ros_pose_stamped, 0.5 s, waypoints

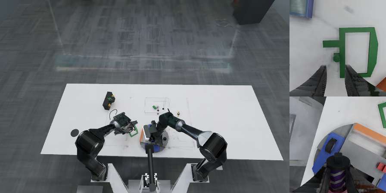R 171 -20 121, -18 30 -94, 96 26 -10, 19. L 245 156 59, 9 4 -100, 50 -87 1, 24. Camera -110 8 1059, 53 2 -85, 1 -100 -2
right_pose: {position: {x: 0.1711, y: -0.0200, z: 0.1213}, orientation: {x: -0.606, y: -0.776, z: -0.063, w: 0.167}}
right_gripper: {position: 0.0194}
left_pose: {position: {x: 0.2451, y: 0.1557, z: 0.0587}, orientation: {x: -0.965, y: -0.258, z: -0.048, w: 0.010}}
left_gripper: {position: 0.0238}

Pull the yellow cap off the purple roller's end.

right_pose: {position: {x: 0.1752, y: -0.0057, z: 0.1347}, orientation: {x: -0.744, y: -0.619, z: -0.051, w: 0.246}}
right_gripper: {position: 0.0000}
left_pose: {position: {x: 0.2451, y: 0.1559, z: 0.0586}, orientation: {x: -0.965, y: -0.258, z: -0.048, w: 0.010}}
left_gripper: {position: 0.0241}
